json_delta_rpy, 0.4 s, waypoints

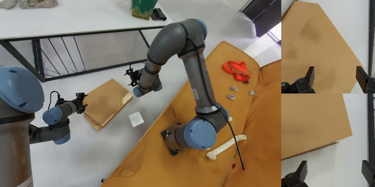R 567 -331 169, 36 47 -80, 89 8 45, 87. L 499 22 169, 45 -47 -76, 74 -28 61, 68. Camera 109 -41 1002, 31 -37 -88, -43 -88 22

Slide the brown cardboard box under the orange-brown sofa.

{"right": {"position": {"x": -0.2, "y": -0.3, "z": 0.1}, "rotation": {"roll": -0.1, "pitch": 0.0, "yaw": 0.2}, "grip": 1.00}, "left": {"position": {"x": 65.8, "y": -24.7, "z": -14.1}, "rotation": {"roll": 7.0, "pitch": 12.9, "yaw": -18.7}, "grip": 0.98}}
